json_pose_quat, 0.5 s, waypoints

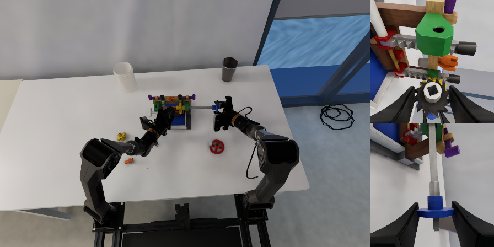R 425 -197 136, 78 47 -42, 49 -4 87, 46. L 407 21 138, 82 -55 -16, 18 -1 98, 49. Camera -124 -39 979, 49 0 -87, -5 -100 -3
{"right": {"position": [0.425, -0.197, 0.136], "rotation": [0.194, 0.516, 0.665, 0.504], "gripper": 0.046}, "left": {"position": [0.407, 0.021, 0.138], "rotation": [0.584, 0.654, 0.390, 0.281], "gripper": 0.049}}

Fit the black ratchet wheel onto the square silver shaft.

{"right": {"rotation": [0.194, 0.517, 0.664, 0.504], "gripper": 0.000}, "left": {"position": [0.418, 0.021, 0.137], "rotation": [0.584, 0.655, 0.389, 0.280], "gripper": 0.008}}
